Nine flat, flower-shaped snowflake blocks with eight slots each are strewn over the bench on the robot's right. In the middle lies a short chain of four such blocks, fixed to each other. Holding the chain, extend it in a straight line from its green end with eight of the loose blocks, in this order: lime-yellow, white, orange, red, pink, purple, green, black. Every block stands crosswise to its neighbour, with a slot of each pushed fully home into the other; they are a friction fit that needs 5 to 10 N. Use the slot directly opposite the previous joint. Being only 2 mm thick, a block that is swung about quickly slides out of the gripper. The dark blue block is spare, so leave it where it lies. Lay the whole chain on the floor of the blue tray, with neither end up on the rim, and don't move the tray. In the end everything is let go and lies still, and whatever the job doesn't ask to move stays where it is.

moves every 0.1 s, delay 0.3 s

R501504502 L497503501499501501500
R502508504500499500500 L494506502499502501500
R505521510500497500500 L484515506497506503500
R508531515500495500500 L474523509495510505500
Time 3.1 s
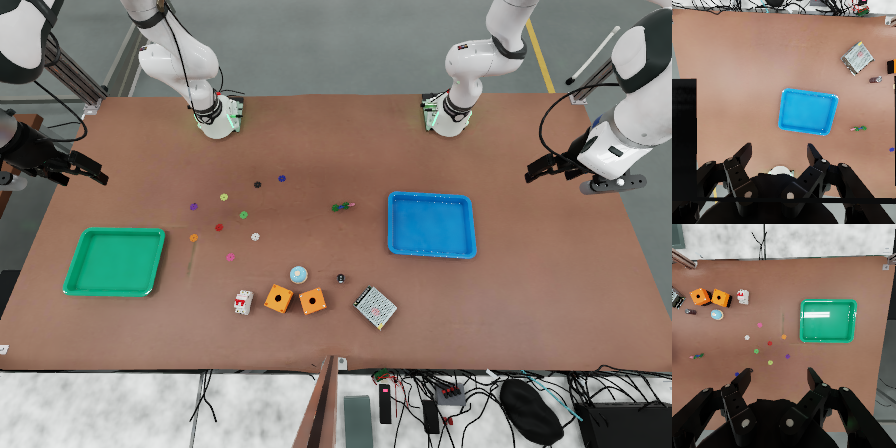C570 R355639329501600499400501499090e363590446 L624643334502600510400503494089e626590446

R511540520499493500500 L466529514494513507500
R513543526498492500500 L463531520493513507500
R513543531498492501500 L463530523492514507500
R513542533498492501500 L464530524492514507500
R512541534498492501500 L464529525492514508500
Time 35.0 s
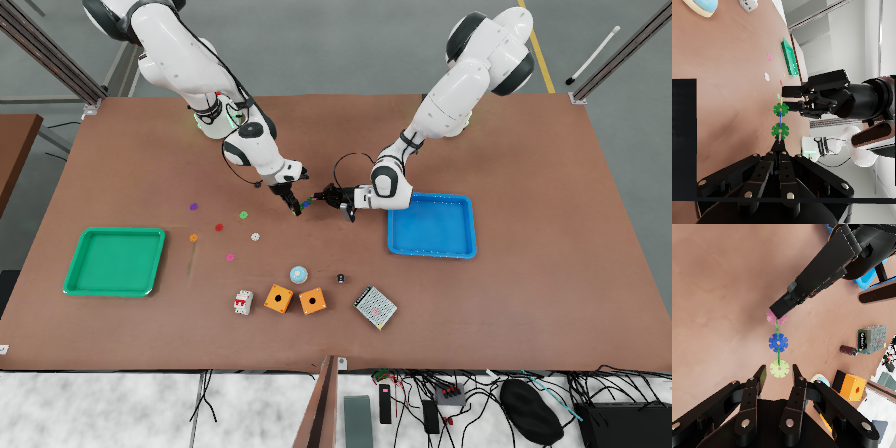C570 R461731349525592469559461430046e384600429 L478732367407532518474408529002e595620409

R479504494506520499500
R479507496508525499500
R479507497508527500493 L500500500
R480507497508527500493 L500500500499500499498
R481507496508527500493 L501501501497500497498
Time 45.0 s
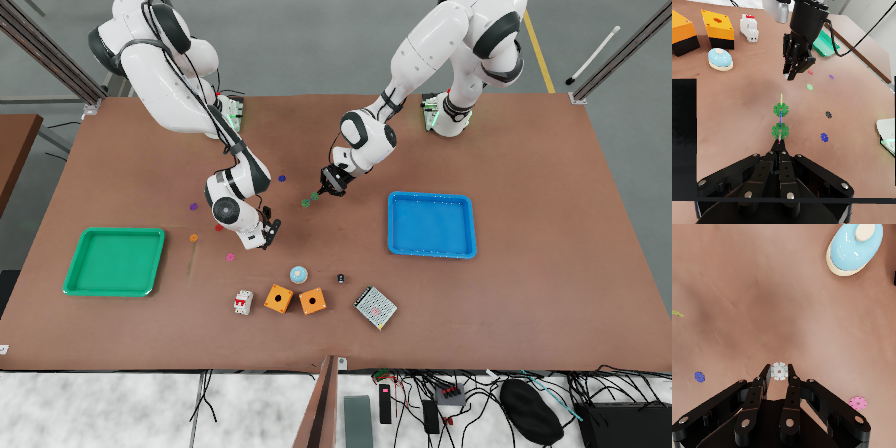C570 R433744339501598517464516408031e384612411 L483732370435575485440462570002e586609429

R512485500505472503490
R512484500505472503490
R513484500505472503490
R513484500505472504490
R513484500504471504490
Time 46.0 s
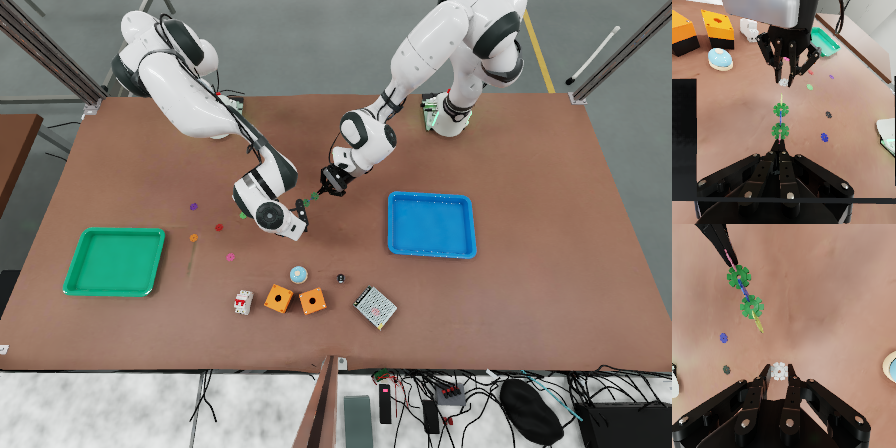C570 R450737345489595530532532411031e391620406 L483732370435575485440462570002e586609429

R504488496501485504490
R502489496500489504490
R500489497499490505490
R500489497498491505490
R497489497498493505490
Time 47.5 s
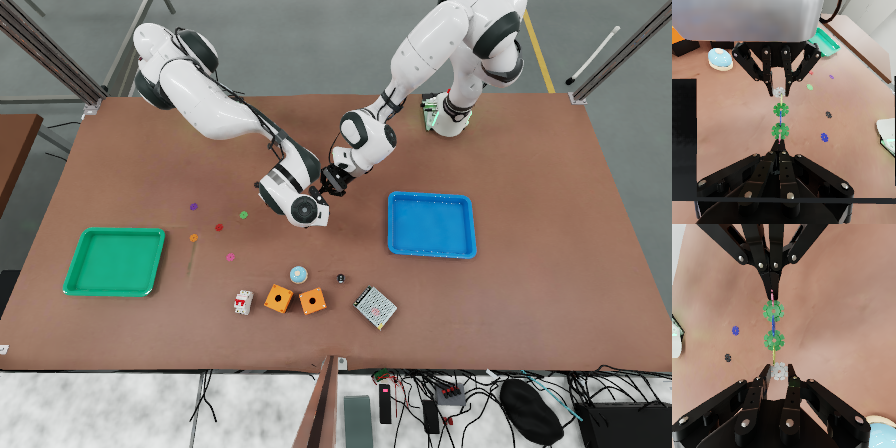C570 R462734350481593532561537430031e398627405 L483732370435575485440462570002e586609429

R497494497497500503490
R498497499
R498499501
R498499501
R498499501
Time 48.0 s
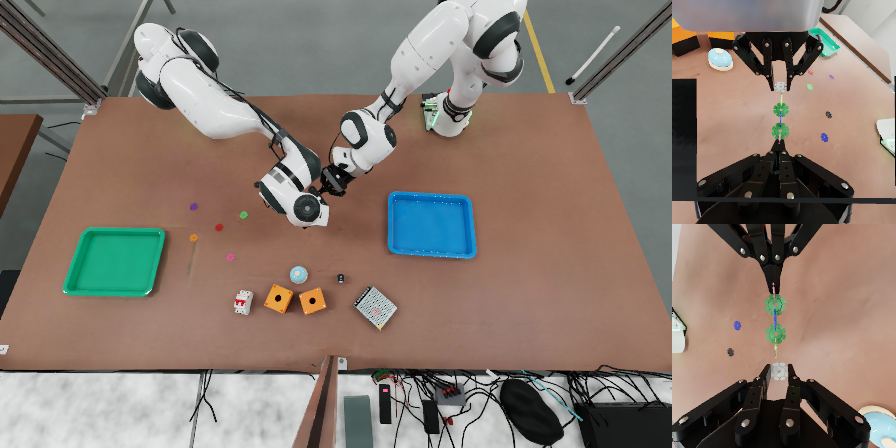C570 R460732348477593530561538430031e399627405 L483732370435575485440462570002e586609429

R498499501
R498499501
R498499501
R498499501
R498499501
R498499501
R499498503e499497502
R501497506e499495503
R502497507e499495503
R502497506e499496503
R502498505
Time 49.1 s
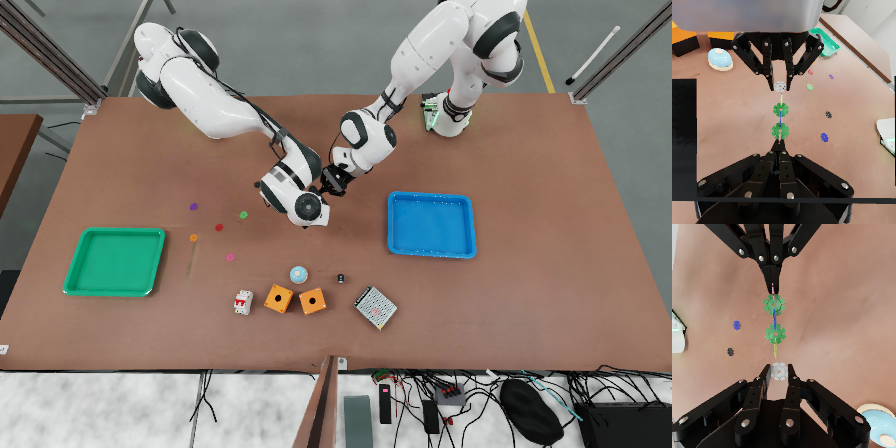C570 R460732348476593529560538430031e399627405 L483732370435575485440462570002e586609429

R502500505
R502500504
R502501504
R503501503
R502500502
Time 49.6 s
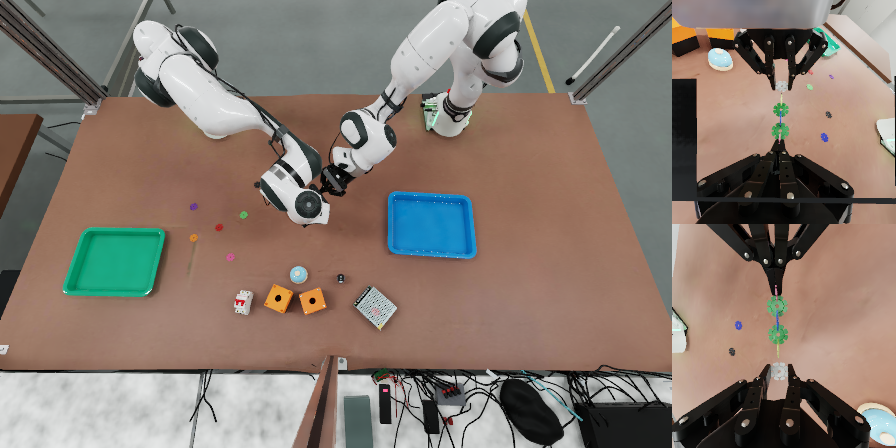C570 R460731349476593529560538430031e399626406 L483732370435575485440462570002e586609429

R502500501
hold
hold
hold
hold
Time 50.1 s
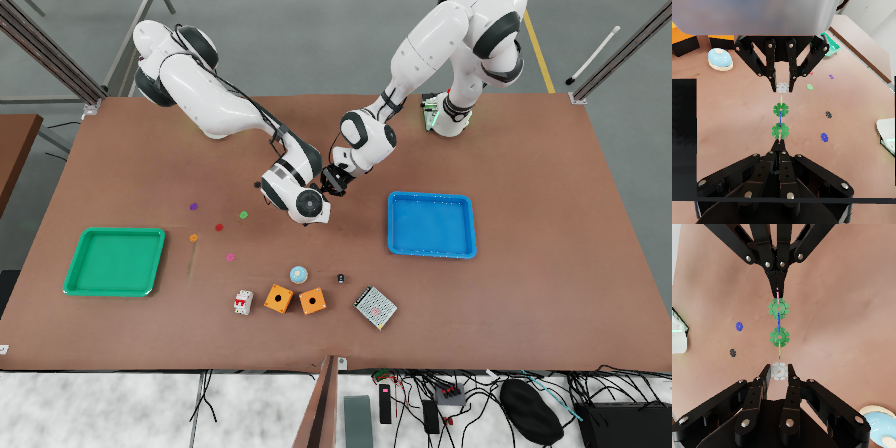C570 R460731350475593529560538430031e399626406 L483732370435575485440462570002e586609429

Re500501499
Re500501499
R501500500e500501499
Re500501499
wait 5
R502500501
R502500502
R503500503
R503500503
R503500503
R504500503
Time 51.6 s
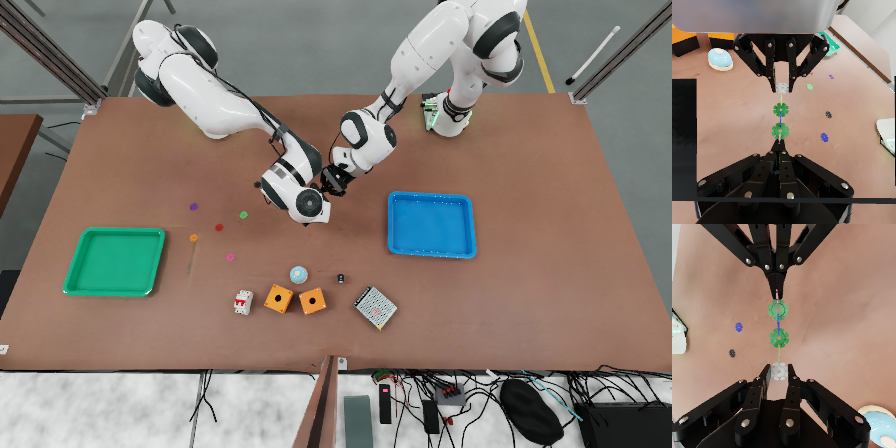C570 R461731350476593529560537429031e399625406 L483732370435575485440462570002e586609429

R504501503
R504501503
R504501504
R504501504
R504501504
R504500503
R504500503
R504500503
R503500503
R503500502
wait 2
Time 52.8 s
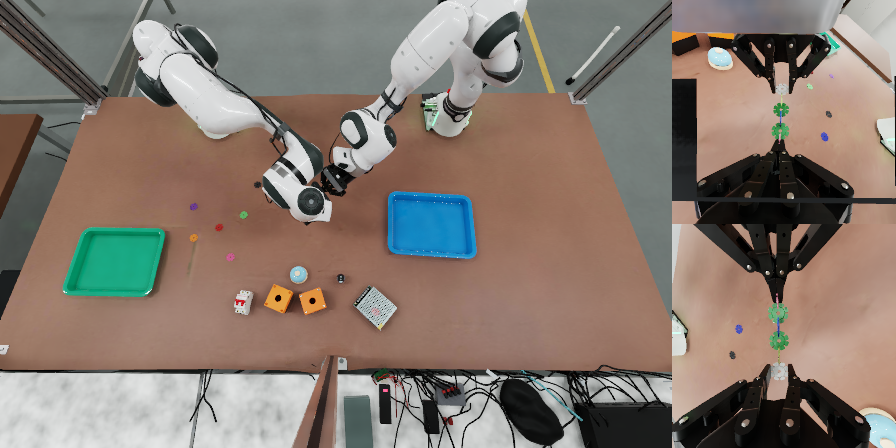C570 R462731351476593529560537429031e399625406 L483732371435575486440462570002e586609429

hold
R501500501
hold
R502501502
R504501503
R505501504
R505501504
R506501505
R507501506 L499499499
R508501506 L499499499
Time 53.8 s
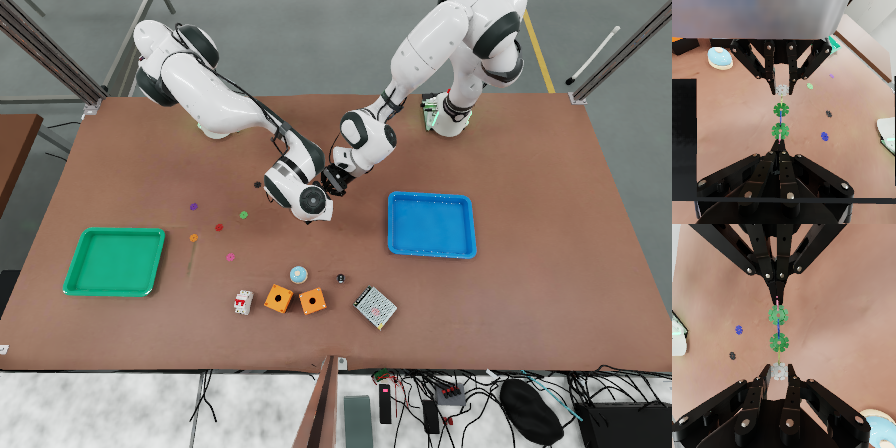C570 R462731351476593528560537429031e400625407 L483732371436575486440462570002e586609429

R509501507 L499499499
R508501506 L499499499
R507501505
R506501504
R506501504
R506501504
R506501504
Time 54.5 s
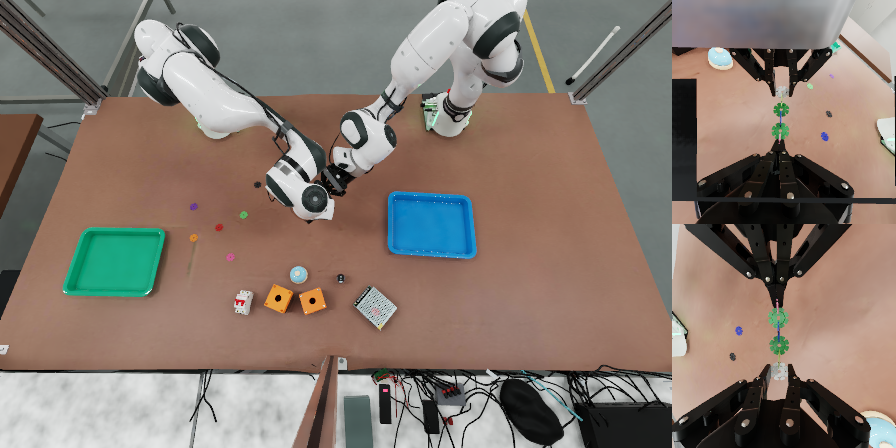C570 R463731352475593528560537429031e400625407 L483732371436575486440462570002e586609429

R506501504
R506501504
R506501504
R506501504
R506501504
R506501504
R506501504
R505501503
R504501503
R503501502501500499514
R502501501501500499507
R502501501501500499515
R502501500501500499509
R497501496500501500507 L503503502
R494502494 L504506504
R493502493 L504506504
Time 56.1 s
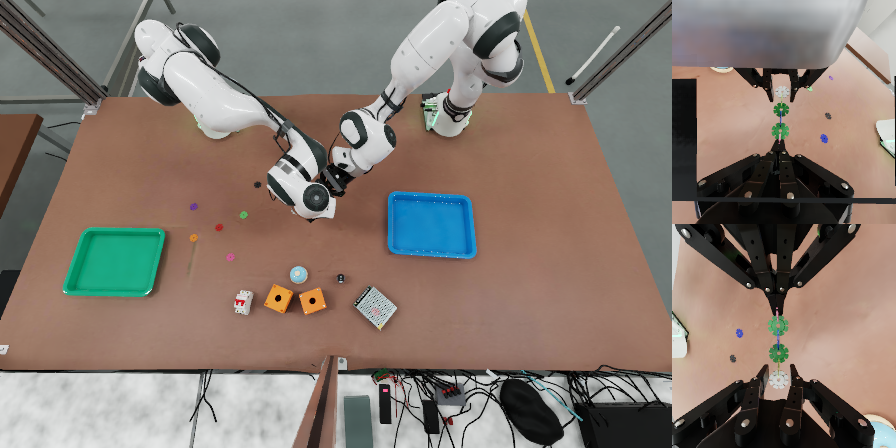C570 R465731354476593529561537430041e400625407 L482731370435574485440462570002e586609429

R493502493 L504506504
R495501495 L504504504
R498501497 L503502503
L501500502
hold
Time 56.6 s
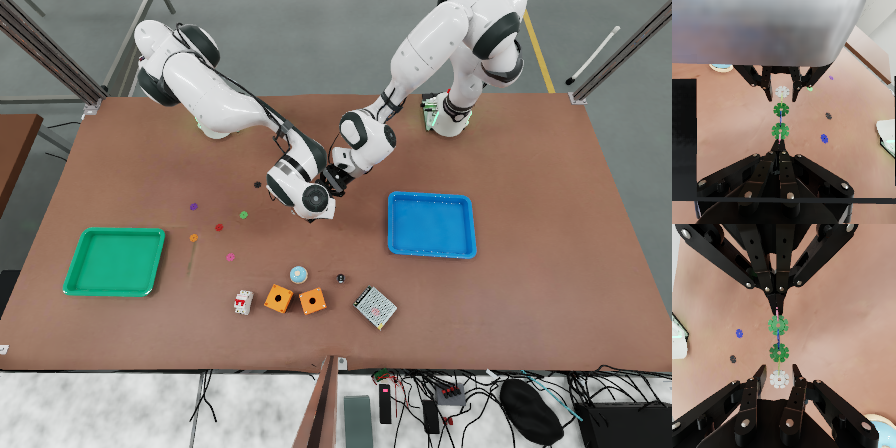C570 R464731353476593529560538429045e400625407 L483732370435575485440462570002e585609429

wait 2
R498498496
R493497493
R481495484
R470492475
R471491476
R464493479499507501500
R459494485497514502500
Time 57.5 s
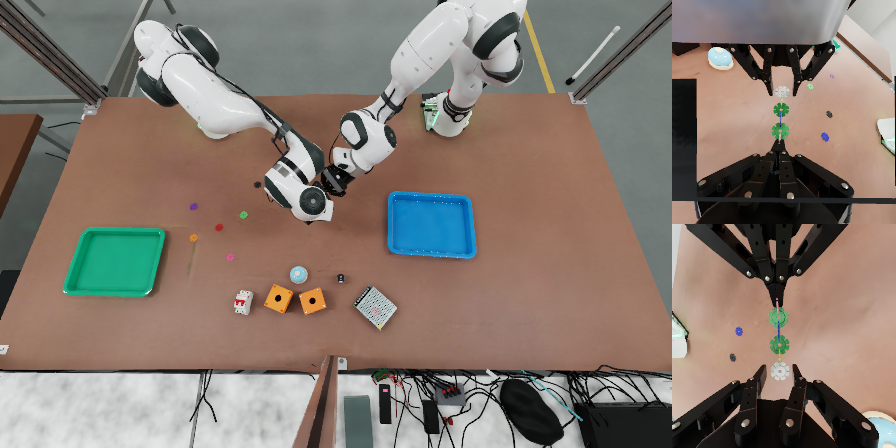C570 R462731351476593529559538429045e399626406 L483733370435575486440462570002e585609429

R455497491496521503500
R453499497495525503500
R452500502495527503493
R452499506495528504494 L500498501501500501498
R452499507494528504494 L501499501503500503498
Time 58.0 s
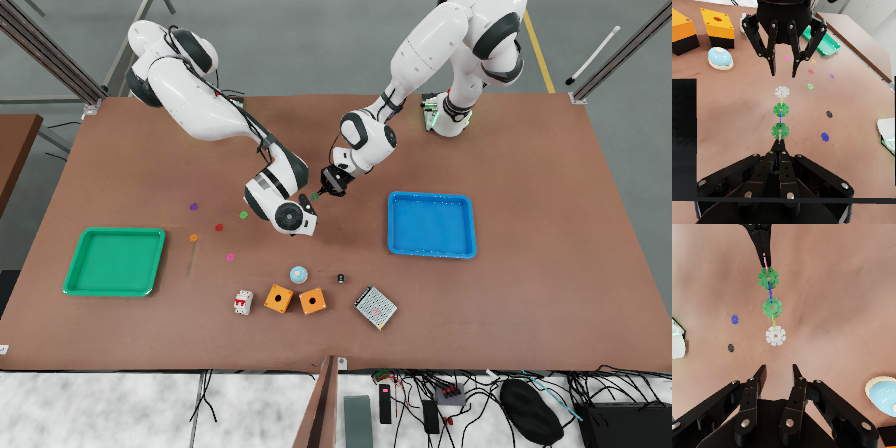C570 R450732342479593530549537421045e394624404 L483733370435575486440462570002e585609429

R452499508494528504500 L501499502505500505498
R453500508494528503500 L502500502508500507498
R453500508494529503500 L505500501511500509498
R453500507494529503500 L508500500514500511498
R453500507495529503500 L510500501516500513498
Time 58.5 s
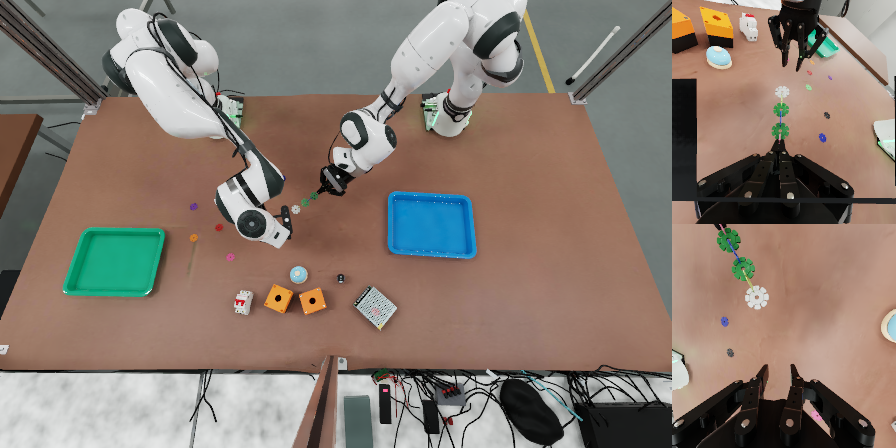C570 R436734339485594530522533408039e387618406 L483732371434574486440460569002e586609429

R454500507495529503500 L511499503519499515498
R455500507495529503500 L511499505521499516498
R456500507494528503500 L511499506522499516498
R456500507494528503500 L510499507522498516498
R456500507494528503500 L509501506522498515498
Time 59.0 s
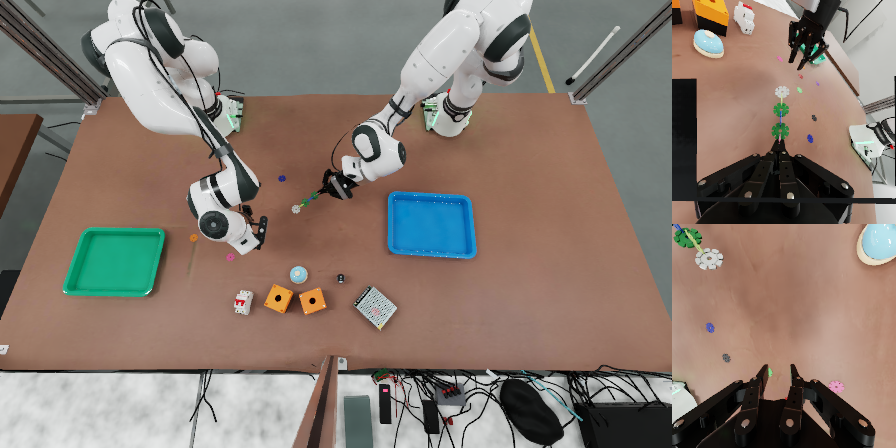C570 R420736337492596528488527405039e380612409 L483732371424565497448442563002e590609425

R456499507495529503500 L507503506521499514498
R457499507495529503500 L506505505519499513498
R457499507495529503500 L504508504518499512498
R458500506494528503500 L504509503516499509498
R458500506494528503500 L503509503514500508498
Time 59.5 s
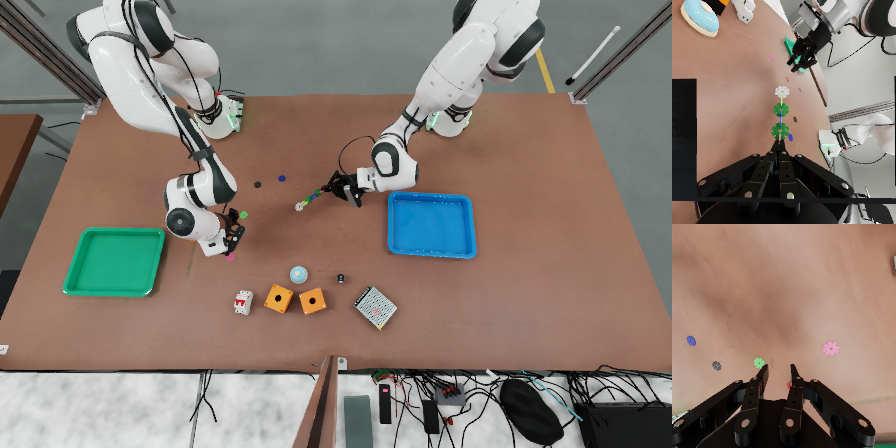C570 R404739335498597524455520413039e375608413 L486730373412547510462420546002e596609420

R459500507494528502500 L502507502511500505498
R459499507494529502500 L501506502509500504498
R459499506495529502500 L500506501507500502498
R459499506495529502500 L500506501506500502498
R460499505495528502500 L500506501505500501498
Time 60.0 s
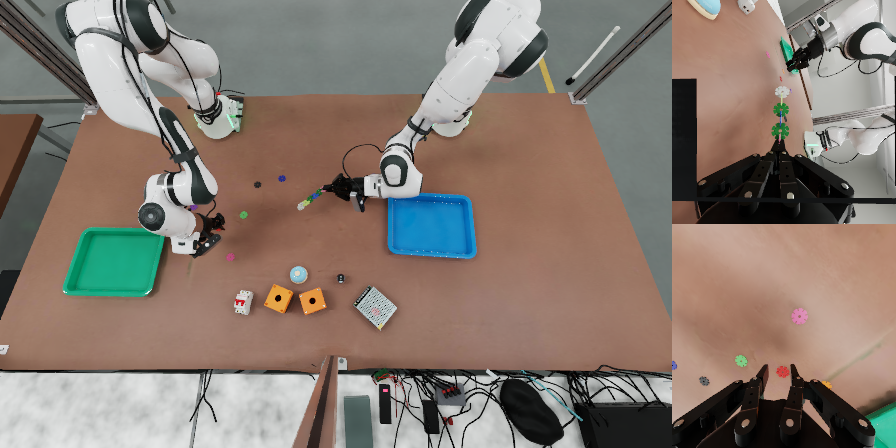C570 R386742333501599517425512435039e370605415 L487730374407534516473410534002e598612415

R460499505494528502500 L500507500505500501498
R460499505494528502500 L500507500504500501498
R461499506494528502500 L500505499503501501498
R464503506495528502500 L499503499
R470506507495526502500
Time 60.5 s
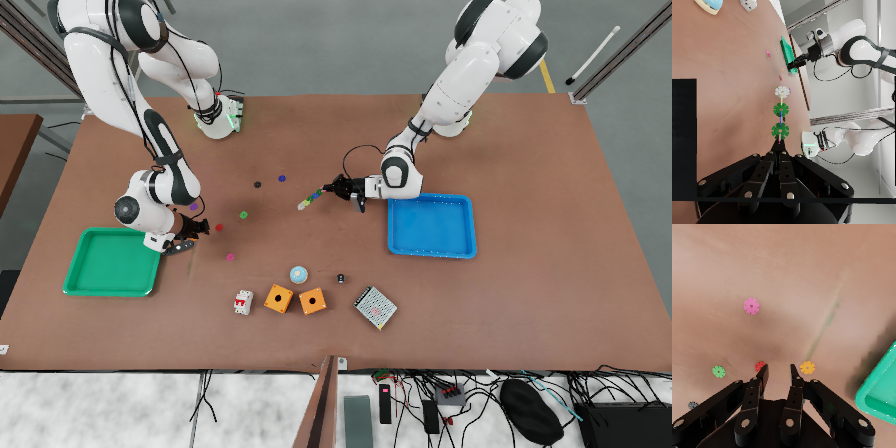C570 R370744331502599510407506464039e367604416 L487730375407532516474408530002e598613414

R479505507496520501500 L498499501
R489509507497516501500 L499498502
R495511506497513501500 L500499502
R498513505498511500500 L501500502
R499514505498509500500 L502500501
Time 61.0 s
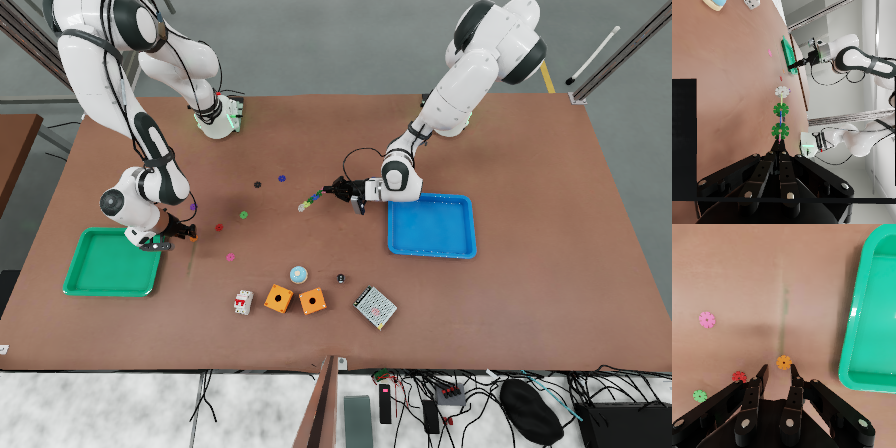C570 R358747330501600504400501493039e365604417 L487732374406530517475407528002e598615412

R499513505499507500500 L502500501
R499510504499506501500 L502500501
R500509504499505501500
R500509504499505501500
R500509504499506500500
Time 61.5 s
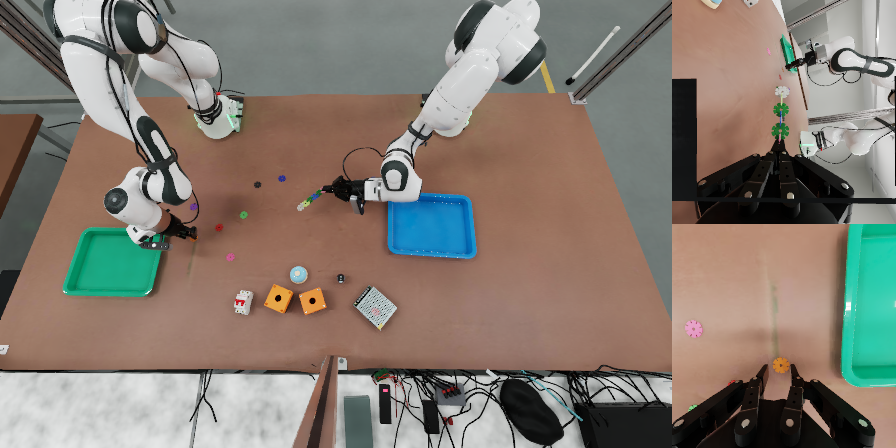C570 R357751331501600502400501504039e365605415 L487731374406530518475407528002e598615412

R500508505499505500500
R500505505499504500500
R500503505
R501501505
R501500504
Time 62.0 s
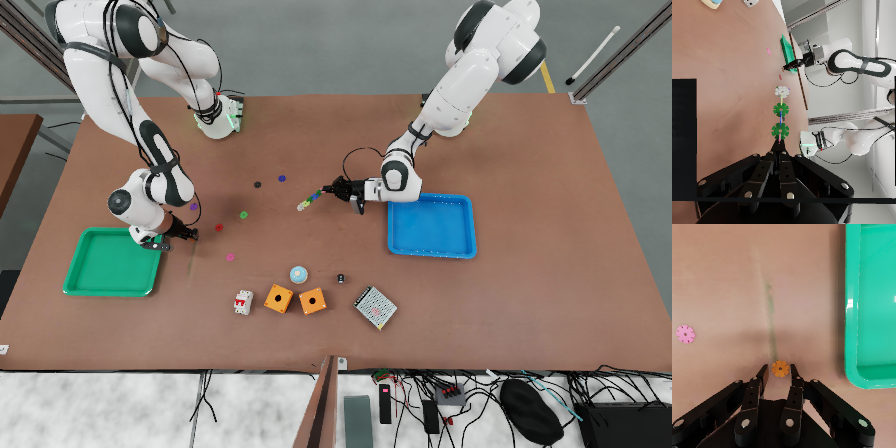C570 R356754331500600501400500508039e365606414 L487731374406530518475407528002e598615412

R501500505
R501500505
R501499504
R501498503
R500497501
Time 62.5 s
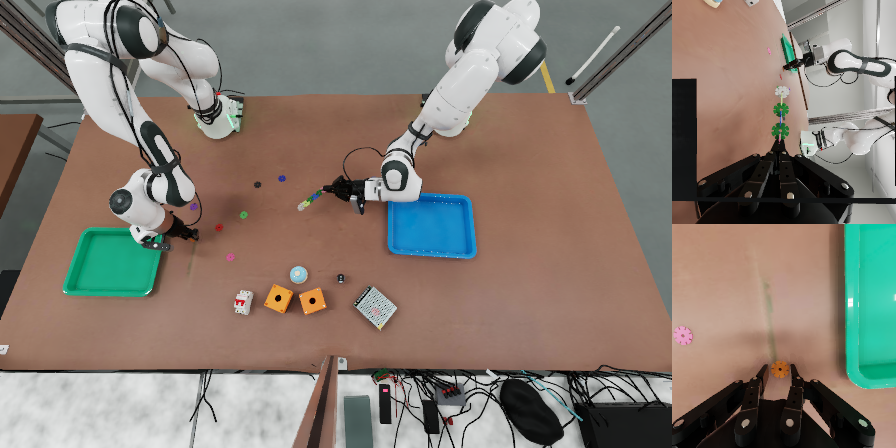C570 R356755331500600501400500510039e365607413 L487732374407531518475407528002e598615412

R500496501
R500496500
R500497501
R500497501
R500499502
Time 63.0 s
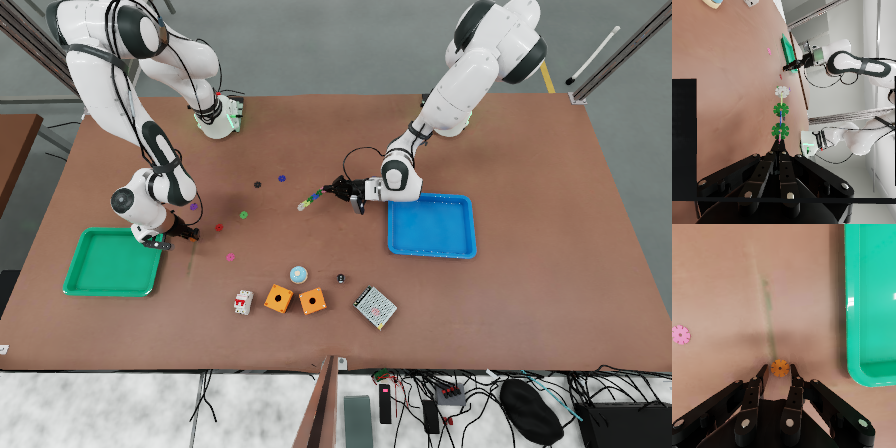C570 R357755332500600500401500510039e365607413 L487731374407531518475407529002e598615412

R500499501
hold
hold
hold
hold
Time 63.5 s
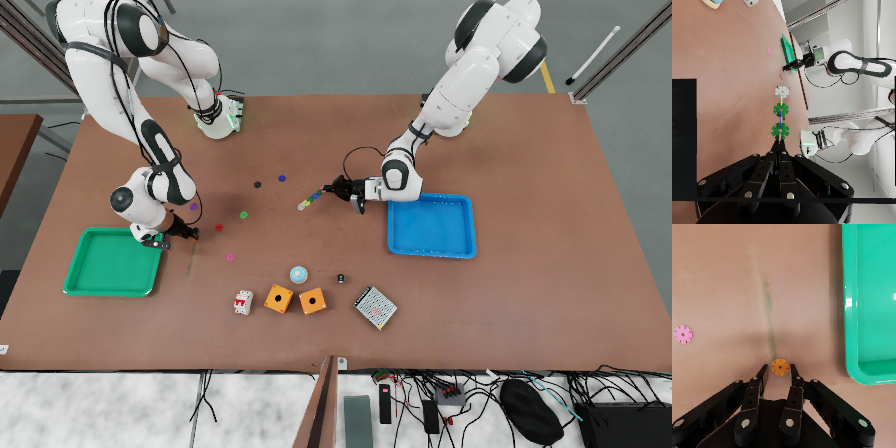C570 R357754332500600500401500511039e365606414 L487731375407531518475408529002e598615412

hold
R500501500500501500500
hold
R500501500500503500500
R500501500500503500500
R500501500500503500500
R500501500500503500500
R500501499500503500500
R500501499500503500500
R500501499500503500500
R500501499500503501500
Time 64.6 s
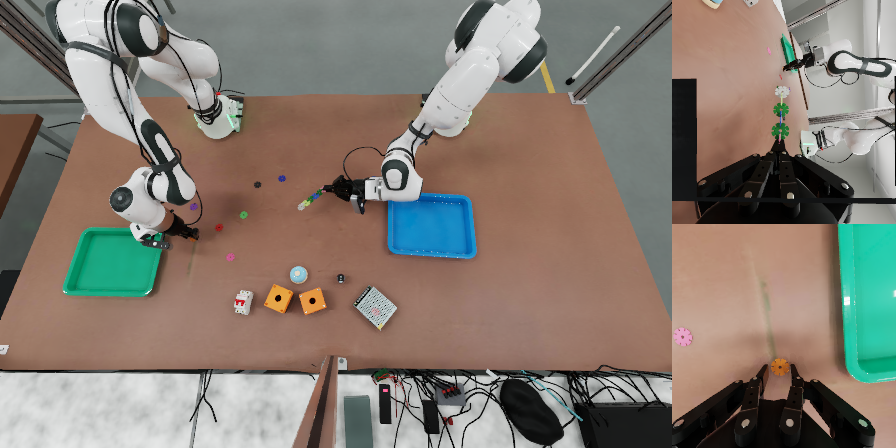C570 R357754332500600500401500514039e365606414 L487731375407531518475408529002e598615412

R501501499500503501500
hold
R500501499500502500500
R499501499500503500500
R498501499500503500500
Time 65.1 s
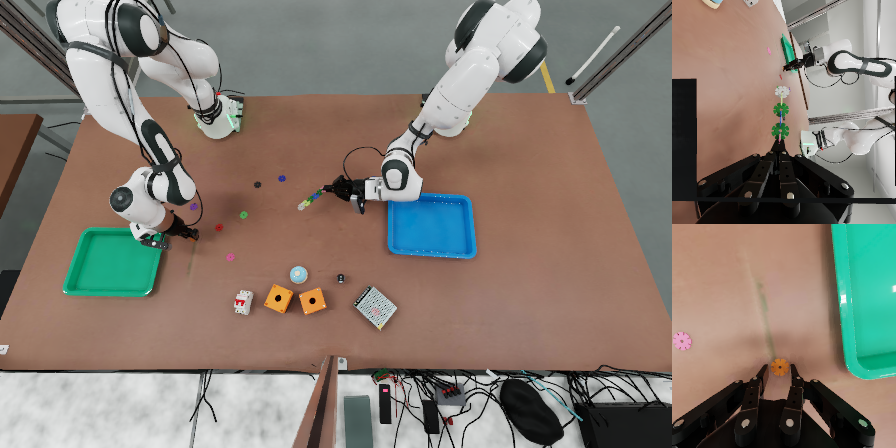C570 R357754332500600500402500517039e366606414 L487731375407531518475408529002e598615412

R499502499500503500500
hold
R500502499500503500500
hold
hold
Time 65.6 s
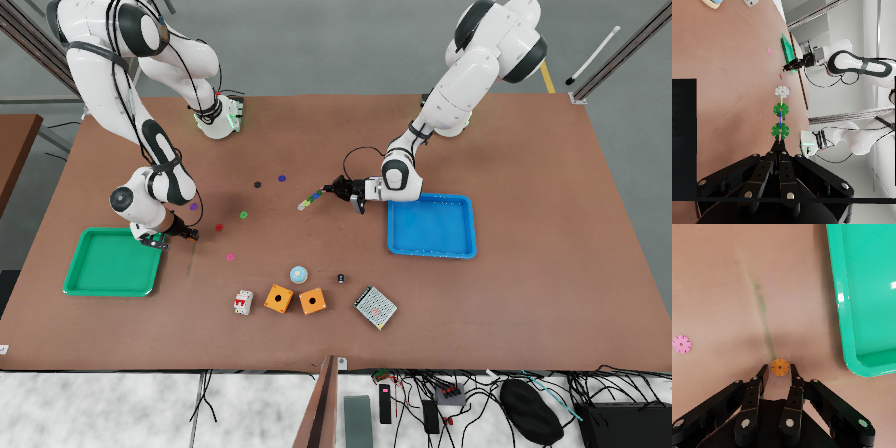C570 R356754332500600500402500520039e366606414 L487731375407531518475408529002e598615412

R500503499
R500503499
R500504499
R500505499
R499504498
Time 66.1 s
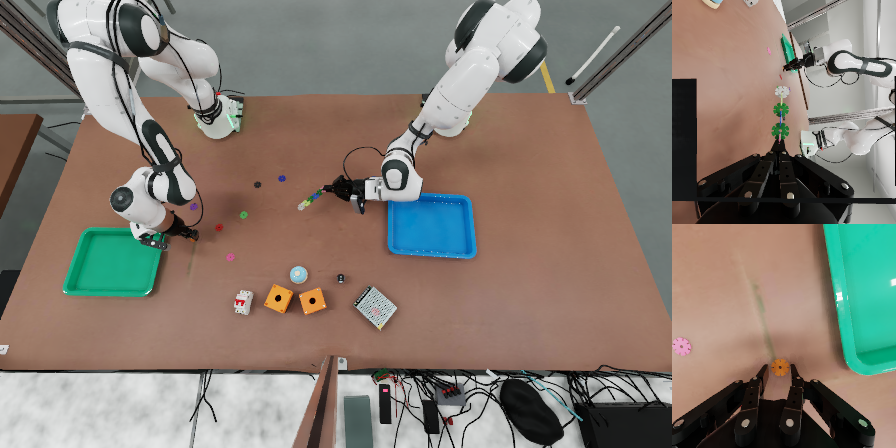C570 R357755332500600500403500523039e366606414 L487731375407531518475408529002e598615412

R499504497
R499504497
R499504496
R500504496
R500504496
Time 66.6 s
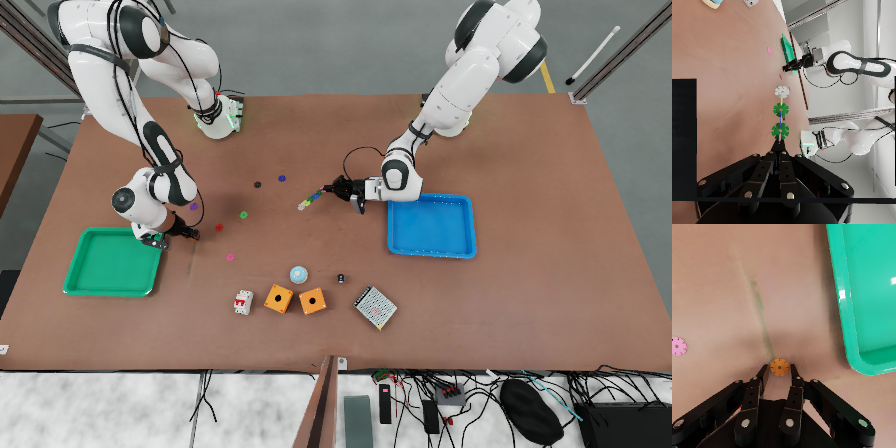C570 R357756332500600501403500523039e366607413 L487731375407531518475408529002e598615412

R500504496
R500503496
R500502496
R500502495
R500502495
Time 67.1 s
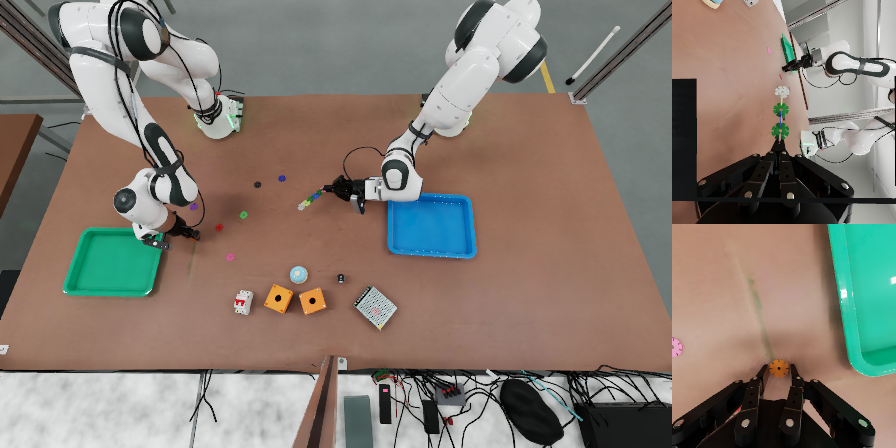C570 R356757333500600501403500523039e366607413 L487731375407531518475408529002e598615412

R501502496
R501502497
R501502497
R501502498
R501502498
R501502498
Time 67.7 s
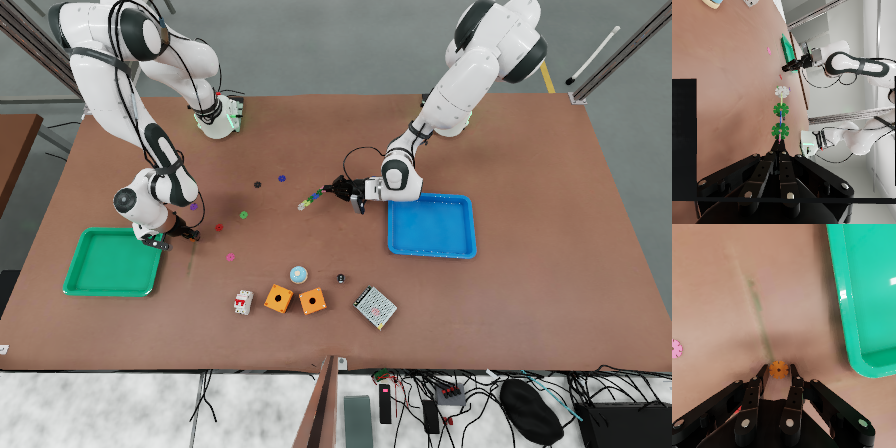C570 R356757332500600500403500523039e366607412 L487731375407531518475408529002e598615412

R500502499
R500502499
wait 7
R500500500
R500499500
hold
hold
R500498501501501500491
R500498501501501500491
R500498501501501500462
R499499503501501500470
R499498503501501500470
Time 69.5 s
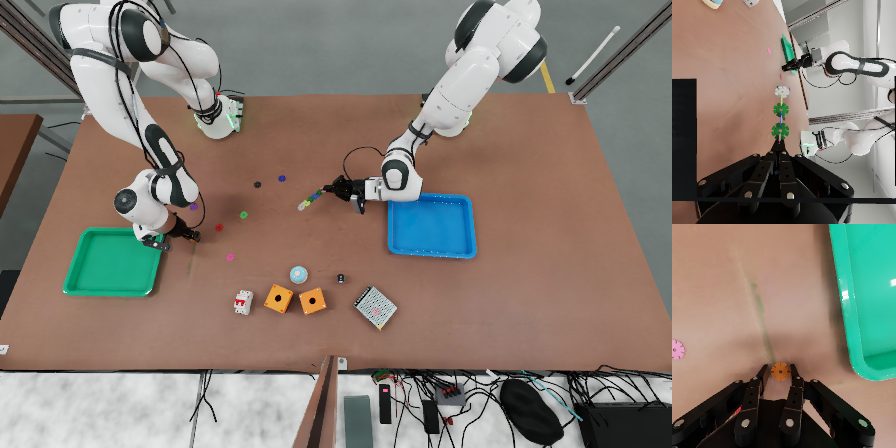C570 R357757331500600499403500523035e366608412 L487731375407531518475408528002e598615412

R499498503501501500470
R499498503
R499498503
R499498502
R499498502
R499498502
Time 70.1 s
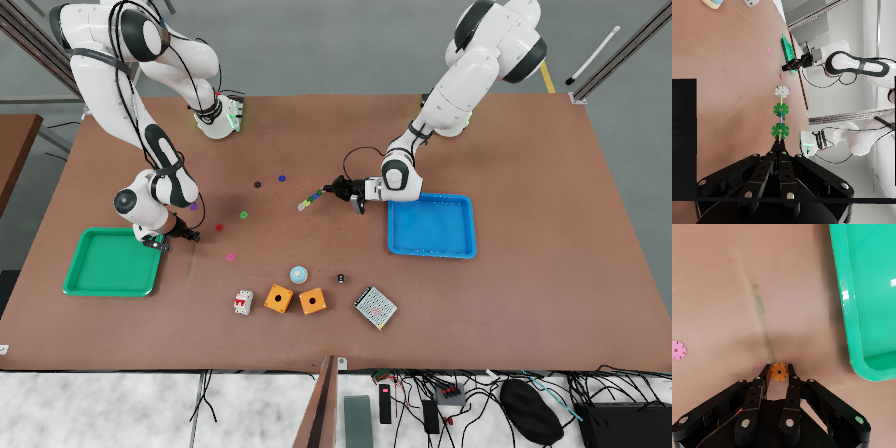C570 R357757331500600500403500523031e366608412 L487731374407531518475408528002e598615412

R499498501
R499498501
R499498501
R499498501
R499498501
R499498501
R499498501
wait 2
R501498500
R501498500
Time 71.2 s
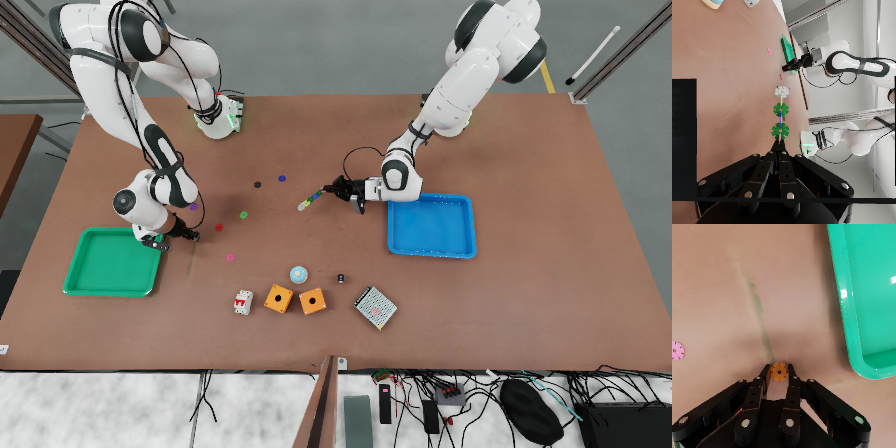C570 R357757331500600501403500524031e366608412 L487731374407531518475407528002e598615412

R502498500
R502494500499497500490
R502489500499495500490
R503478500498489501490
R505469502497484502490
R516470505496478502490
R526475509496474503490
R535482511495472503490
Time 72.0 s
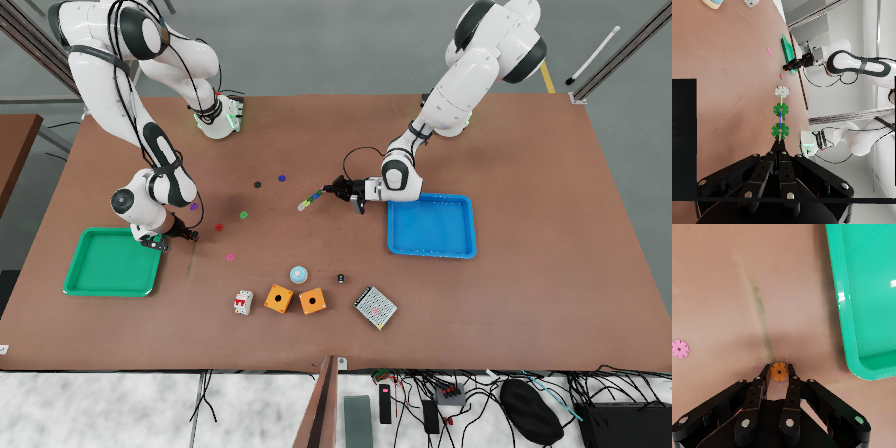C570 R357755330500600499402500520031e366606414 L487731374407531518475407528002e598615412

R540488511495471503490
R540491509494470503490
R539493508493470504490
R537492507493470504490
R538492507493470504490
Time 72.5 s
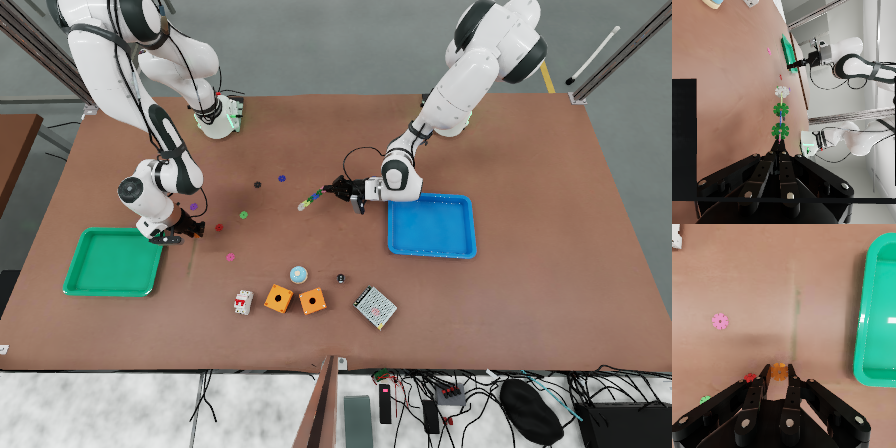C570 R365747332498600495400498494031e368602420 L487731374407531518475407528002e598615412

R538490507493470503490
R538490506493470503490
R538489506493470503490
R538490506493470503490
R538490506493470503490
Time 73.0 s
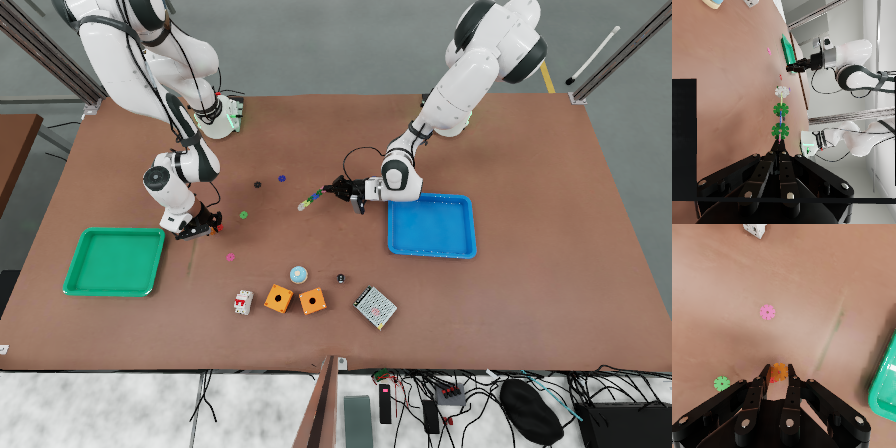C570 R382745334497599487410492457031e371599424 L487731374407531518475407528002e598615412

R539490506493470503490
R539490506493470503490
R539490506493470503490
R539490506493470503490
R539490506493470503490
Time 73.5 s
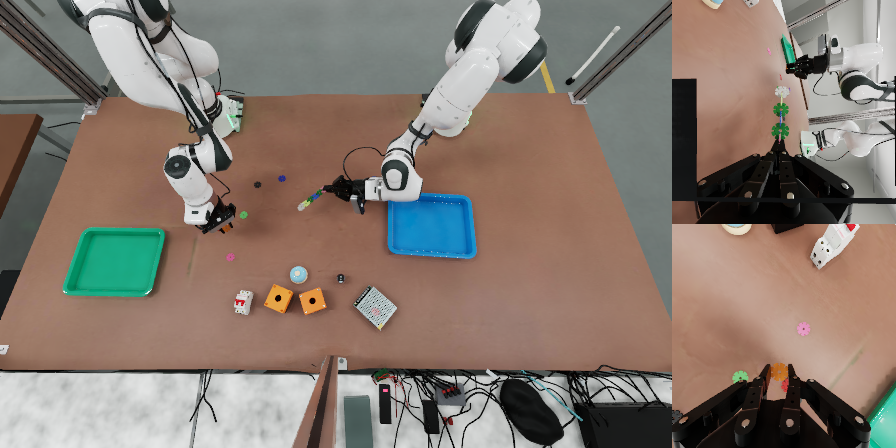C570 R397742337499598480431485429031e374598427 L487731374407531518475408529002e598615412

R539490506493471503490
R539490506493471503490
R539489506493470503490
R540489506494470503490
R540489505494470502490
